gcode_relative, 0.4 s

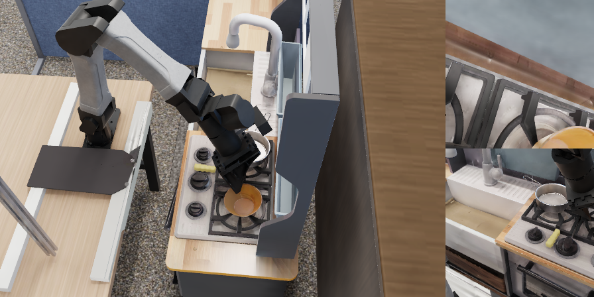R 360 -143 45, 54 -25 -80, 27 -85 45, 24. Camera 386 -743 1009, -5 59 -81, 100 9 0

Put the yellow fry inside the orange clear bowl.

G91 G1 X-40.2 Y24.9 Z18.5 A9.2 B5.6 C-7.8 S23.7
